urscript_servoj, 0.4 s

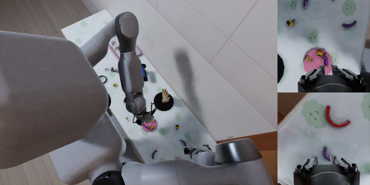R joints -133 -66 21 99 -72 -16 8, 393 -318 49, 18 20 -96, -74 67 0, 29. L joints -33 -77 102 -121 -111 27 -34, 245 -48 109, 7 -25 -97, -97 -26 0, 17. Camera 107 -174 1105, 21 31 -93, 83 -56 0
servoj([-2.3214, -1.1498, 0.3631, 1.7253, -1.2500, -0.2731, 0.1366]) # right
rq_move(170) # right
servoj([-0.5788, -1.3404, 1.7744, -2.1165, -1.9376, 0.4658, -0.6010]) # left
rq_move(207) # left

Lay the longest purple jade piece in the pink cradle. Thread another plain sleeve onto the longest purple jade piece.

servoj([-2.3277, -1.1548, 0.3677, 1.7209, -1.2494, -0.2693, 0.1334]) # right
servoj([-0.5865, -1.3238, 1.7915, -2.1145, -1.9161, 0.4638, -0.5777]) # left
